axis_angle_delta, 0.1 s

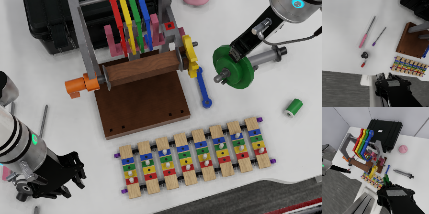R 362 -124 239, 7 28 -96, 45 -87 -22, 8. L 264 179 108, -22 -20 -95, 31 -94 13, 22. Camera 110 69 822, 32 -9 -94, -27 -96 0

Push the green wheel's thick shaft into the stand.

right position: 1.3 0.1 0.6; rotation: -0.47 0.01 -0.88 5.2; gripper: 0.0
left position: 0.1 1.3 -0.7; rotation: 0.20 -0.20 -0.96 5.2; gripper: 2.2
